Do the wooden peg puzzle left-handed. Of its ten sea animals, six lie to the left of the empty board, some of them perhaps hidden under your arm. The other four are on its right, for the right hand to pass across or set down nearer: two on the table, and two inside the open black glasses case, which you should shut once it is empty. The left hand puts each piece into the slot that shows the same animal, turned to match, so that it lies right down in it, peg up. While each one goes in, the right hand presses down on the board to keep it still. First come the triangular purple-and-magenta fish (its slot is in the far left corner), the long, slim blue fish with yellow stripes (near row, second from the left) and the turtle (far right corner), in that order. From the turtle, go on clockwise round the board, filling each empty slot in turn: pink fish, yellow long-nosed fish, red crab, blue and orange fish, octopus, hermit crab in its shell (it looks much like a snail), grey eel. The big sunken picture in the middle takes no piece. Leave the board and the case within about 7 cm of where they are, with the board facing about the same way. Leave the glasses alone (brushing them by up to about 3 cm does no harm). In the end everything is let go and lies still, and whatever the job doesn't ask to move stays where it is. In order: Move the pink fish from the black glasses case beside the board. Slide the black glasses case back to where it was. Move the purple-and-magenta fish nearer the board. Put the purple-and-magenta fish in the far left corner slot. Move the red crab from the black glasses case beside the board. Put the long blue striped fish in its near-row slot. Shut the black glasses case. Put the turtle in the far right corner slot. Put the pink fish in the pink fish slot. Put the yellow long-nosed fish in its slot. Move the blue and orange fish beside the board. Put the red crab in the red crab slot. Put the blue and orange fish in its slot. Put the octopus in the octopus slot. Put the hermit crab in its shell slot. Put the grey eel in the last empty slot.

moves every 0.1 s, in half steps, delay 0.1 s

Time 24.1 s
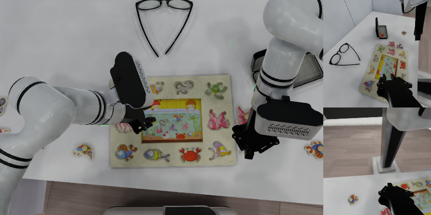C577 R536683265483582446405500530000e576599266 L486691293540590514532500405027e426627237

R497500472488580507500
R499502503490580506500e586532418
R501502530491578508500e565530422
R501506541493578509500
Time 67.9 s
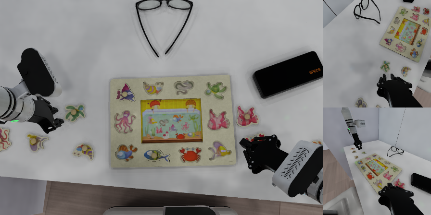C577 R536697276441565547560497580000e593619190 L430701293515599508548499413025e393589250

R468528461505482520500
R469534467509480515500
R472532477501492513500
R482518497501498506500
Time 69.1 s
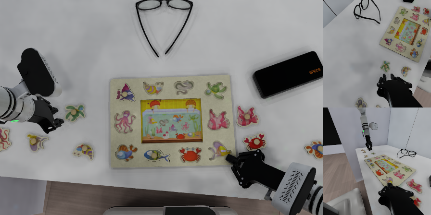C577 R530706270429556543552500585000e587625193 L430701293515599508548499413025e394590251

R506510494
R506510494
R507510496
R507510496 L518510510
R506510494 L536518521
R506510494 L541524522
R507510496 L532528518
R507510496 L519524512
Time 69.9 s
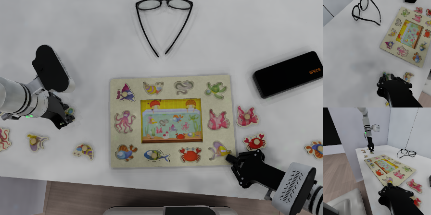C577 R530706270429556543552500585000e587625193 L437706297515599508549499413025e398593254

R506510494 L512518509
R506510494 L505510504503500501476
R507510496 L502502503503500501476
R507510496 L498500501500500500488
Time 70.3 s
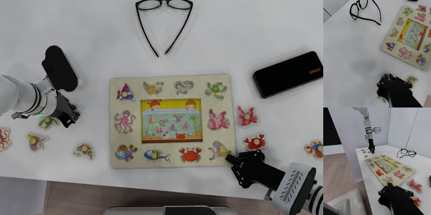C577 R530706270429556543552500585000e587625193 L439708298516598509549500413007e400596255

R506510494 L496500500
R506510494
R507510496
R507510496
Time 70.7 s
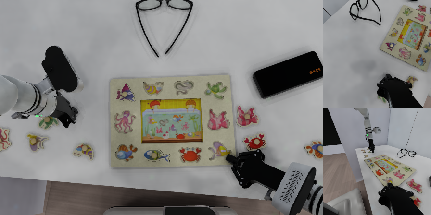C577 R530706270429556543552500585000e587625193 L439708298515598508549500413000e399595255

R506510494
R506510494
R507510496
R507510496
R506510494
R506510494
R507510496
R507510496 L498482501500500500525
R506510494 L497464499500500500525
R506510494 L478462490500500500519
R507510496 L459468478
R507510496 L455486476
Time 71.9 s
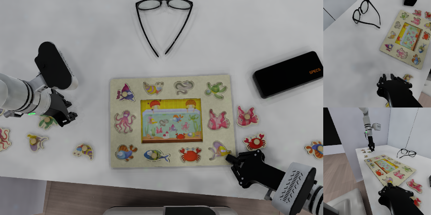C577 R530706270429556543552500585000e587625193 L435701296516598508548500413025e396591254

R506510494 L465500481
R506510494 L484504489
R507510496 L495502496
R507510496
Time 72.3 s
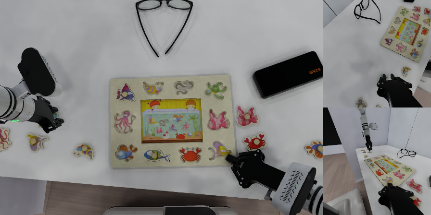C577 R530706270429556543552500585000e587625193 L430701294515599508549500413025e392588250

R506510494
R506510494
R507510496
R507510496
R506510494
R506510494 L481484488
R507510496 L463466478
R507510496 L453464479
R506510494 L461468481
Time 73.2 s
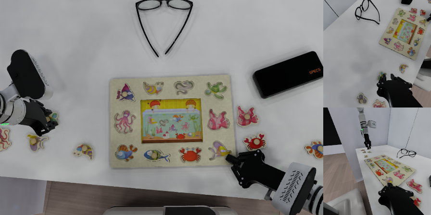C577 R530706270429556543552500585000e587625193 L426696291516598508548499413025e389585247

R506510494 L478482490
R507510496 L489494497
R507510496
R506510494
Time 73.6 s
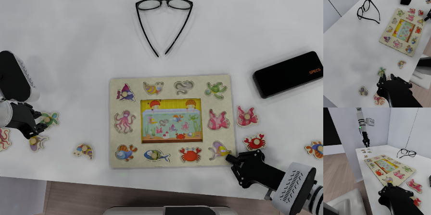C577 R530706270429556543552500585000e587625193 L423693289516598508549500413025e387582245

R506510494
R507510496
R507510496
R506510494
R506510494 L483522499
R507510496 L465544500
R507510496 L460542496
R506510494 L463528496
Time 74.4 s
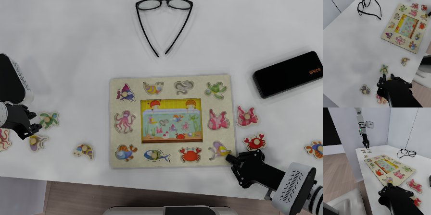C577 R530706270429556543552500585000e587625193 L418698290515599508548500412025e387585244

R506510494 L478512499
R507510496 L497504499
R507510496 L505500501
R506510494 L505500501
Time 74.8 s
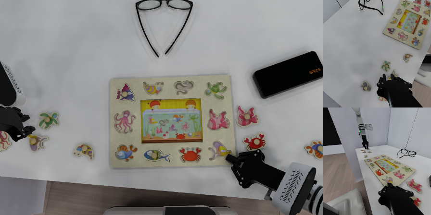C577 R530706270429556543552500585000e587625193 L414701289515599508549500413025e387586242

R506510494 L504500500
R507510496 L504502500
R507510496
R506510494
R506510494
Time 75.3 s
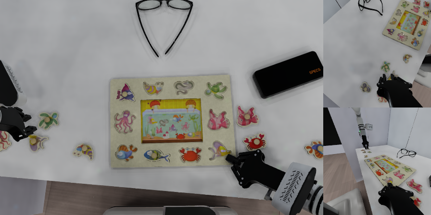C577 R530706270429556543552500585000e587625193 L414701289515598508549500413025e388587243

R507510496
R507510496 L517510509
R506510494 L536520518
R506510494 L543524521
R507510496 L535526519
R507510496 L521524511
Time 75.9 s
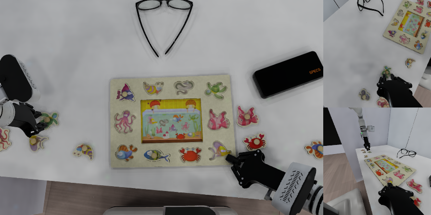C577 R530706270429556543552500585000e587625193 L420706293515599508549499413025e390591246

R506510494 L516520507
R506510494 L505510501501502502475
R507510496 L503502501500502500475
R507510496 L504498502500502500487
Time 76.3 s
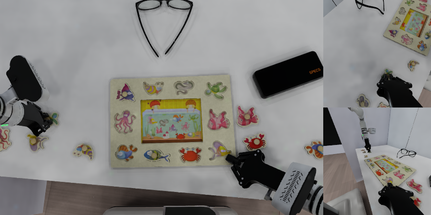C577 R530706270429556543552500585000e587625193 L422708293515599508549500413012e392593248

R506510494 L502498503500500500489
R506510494 L504498502502502499489
R507510496 L503500501500502500489
R507510496
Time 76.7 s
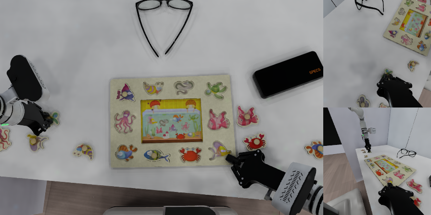C577 R530706270429556543552500585000e587625193 L422708293515598508549500413012e392593248

R506510494
R506510494
R507510496
R507510496
R506510494
R506510494
R507510496
R507510496 L502480499500492500490
R506510494 L504462500500484500490
R506510494 L506464506503460501490
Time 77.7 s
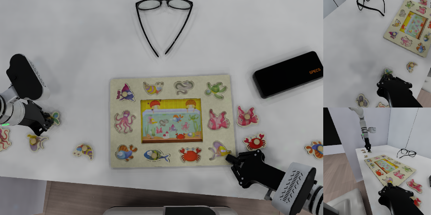C577 R530706270429556543552500585000e587625193 L423705293515599508554499416012e392592248

R507510496 L508474509503436501490
R507510496 L516484507501430502490
R506510494 L517490506499426503490
R506510494 L527494510501428502490e516536500
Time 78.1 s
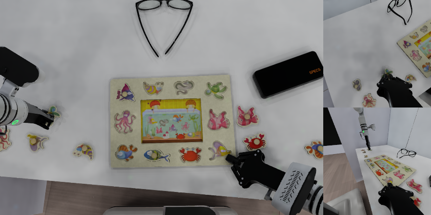C577 R530706270429556543552500585000e587625193 L426701294507599515591500458012e392591248

R507510496 L529496510502426499490e522548498
R507510496 L529502501500424500490
R506510494 L526504501500424500490
R506510494 L533500508502426499490
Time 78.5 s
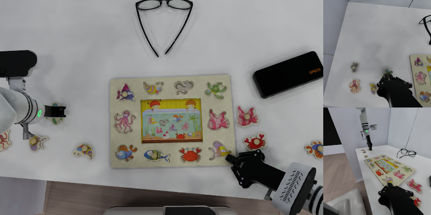C577 R530706270429556543552500585000e587625193 L431701296497599517599500516012e397599250

R507510496 L530500508500424500490
R507510496 L530500508500424500490
R506510494 L530500508500424500490e559546514
R506510494 L532504507500424500490e564546510
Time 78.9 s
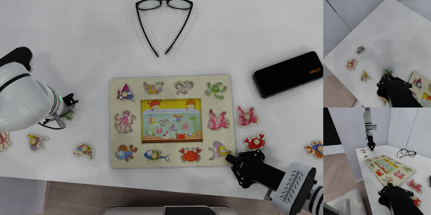C577 R530706270429556543552500585000e587625193 L436700298488598513573500569012e408606254

R507510496 L533510501500422500490
R507510496 L530514503499430498490
R506510494 L524514505499440498490
R506510494 L515520502500462500490
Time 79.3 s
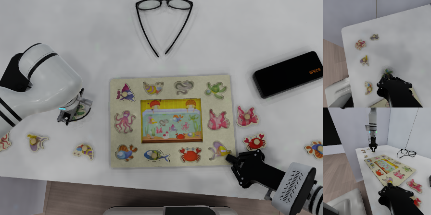C577 R530706270429556543552500585000e587625193 L441703298483599504527500596012e419612256

R507510496 L514528503500482500490
R507510496 L507524503502492499490
R506510494 L505516504
R506510494 L500510500500498500514
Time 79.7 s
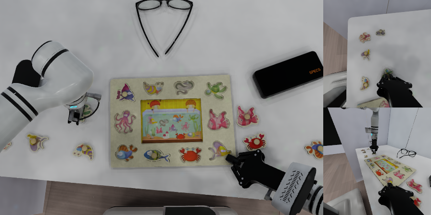C577 R530706270429556543552500585000e587625193 L442707299483599503519500598012e423614257

R507510496 L499504498500500500514
R507510496 L501500502500500500511
R506510494
R506510494
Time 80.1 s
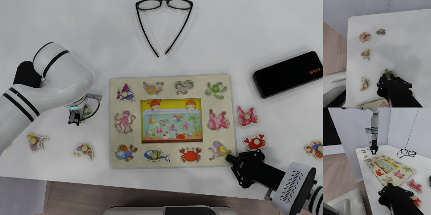C577 R530706270429556543552500585000e587625193 L442708298483598503519501598025e424614257

R507510496
R507510496
R506510494 L501494502501516502500
R506510494 L501490502502532503500
R507510496 L493486500502550508500
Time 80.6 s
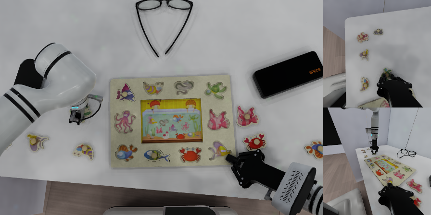C577 R530706270429556543552500585000e587625193 L444707299483598506531500595025e422614256

R507510496 L490484499504562511500
R506510494 L490484499506568510500e464504475
R506510494 L487486498508572509500e457502470
R507510496 L486488497510572508500
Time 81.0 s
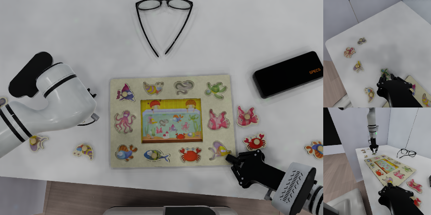C577 R530706270429556543552500585000e587625193 L443704299483597518570500572025e417613254

R507510496 L487488498509572507500
R506510494 L483488499510572506500
R506510494 L482490497512572504500
R507510496 L481494495511572503500e431468450
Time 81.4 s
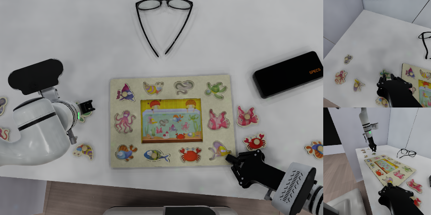C577 R530706270429556543552500585000e587625193 L443701298495594533599499516025e402607247

R507510496 L481494495512572500500e433460449
R506510494 L477496493511570498500
R506510494 L476498491511572498500
R507510496 L475498494511570496500
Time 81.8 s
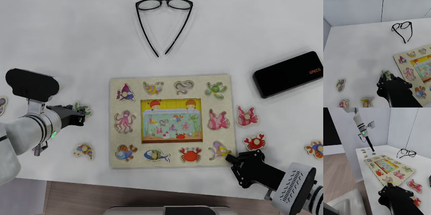C577 R530706270429556543552500585000e587625193 L441700297518591538591499459025e391596243

R507510496 L473498493509570495500e482408532
R506510494 L475492501509562495500e520398584
R506510494 L480488510518548499500
R507510496 L491484520517528501500
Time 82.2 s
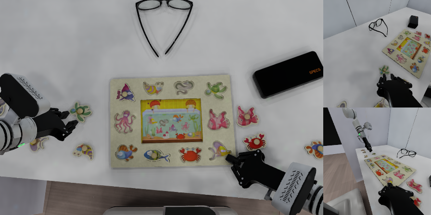C577 R530706270429556543552500585000e587625193 L437700295536588532563503422025e389581249

R507510496 L497500499501508495500
R506510494 L490504499491506496500
R506510494 L489504497492520498500
R507510496 L491502496501534497500
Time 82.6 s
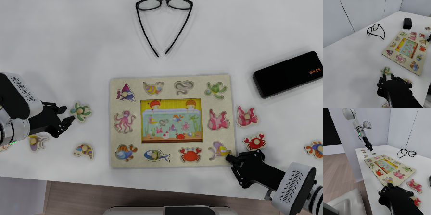C577 R530706270429556543552500585000e587625193 L437699296541586532560501420025e389580249

R507510496 L489504490500526500500
R506510494 L496502493498508501500
R506510494
R507510496
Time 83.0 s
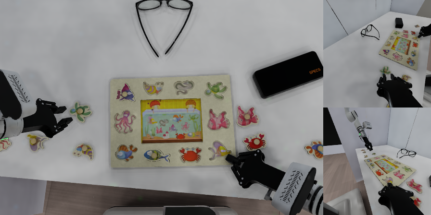C577 R530706270429556543552500585000e587625193 L436700294544586527551501414025e390582250

R507510496
R506510494
R506510494
R507510496
R507510496
R506510494 L513512511504508491500
R506510494 L527524521510516482500
R507510496 L534530515508512482500
R507510496 L534530506503508486500
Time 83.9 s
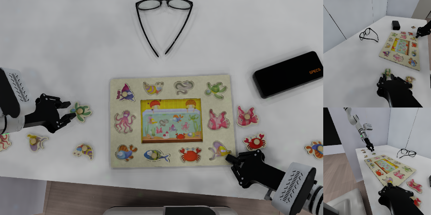C577 R530706270429556543552500585000e587625193 L439704298553580527544502410025e392588250

R506510494 L526520505502504492500e525530515
R506510494 L518516503e519514517
R507510496 L510506506499500498476
R507510496 L505500501500502500476
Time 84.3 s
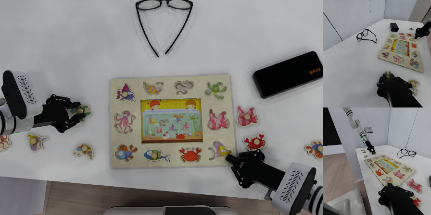C577 R530706270429556543552500585000e587625193 L443707299556578527542501409014e395594251

R506510494 L502500499500500500488
R506510494 L500500500500500500489
R507510496 L498500501500500500489
R507510496 L498500501500500500489
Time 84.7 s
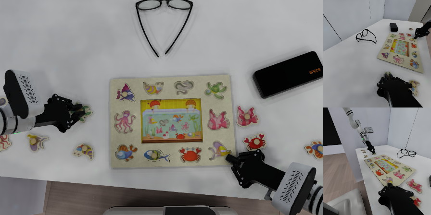C577 R530706270429556543552500585000e587625193 L443707299556578527542501409012e395593251

R506510494
R506510494
R507510496
R507510496
R506510494
R506510494
R507510496
R507510496
R506510494 L510474501
R506510494 L515448502500496500490
R507510496 L555456514502492499490
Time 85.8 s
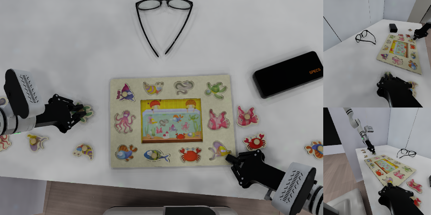C577 R530706270429556543552500585000e587625193 L446702298557578526542500409012e395591252

R507510496 L590476523503488501490
R506510494 L626488520501486497490
R506510494 L631494520501484497490
R507510496 L634498518501484497490
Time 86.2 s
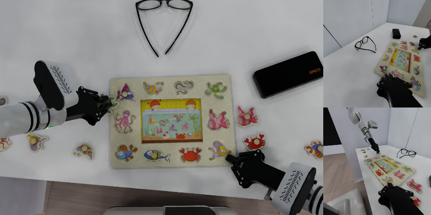C577 R530706270429556543552500585000e587625193 L468699303553578533552501414012e399591256

R507510496 L636498517501484497490
R506510494 L636498517501484497490
R506510494 L639496515501486497490e579590492
R507510496 L639496515501486497490e592594482
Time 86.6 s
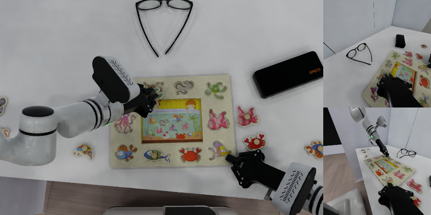C577 R530706270429556543552500585000e587625193 L495698309550576541560504420012e413604259

R507510496 L633506505492480495490
R506510494 L622504506497486499490
R506510494 L616500508501492497490e611534495
R507510496 L582512505e583522490
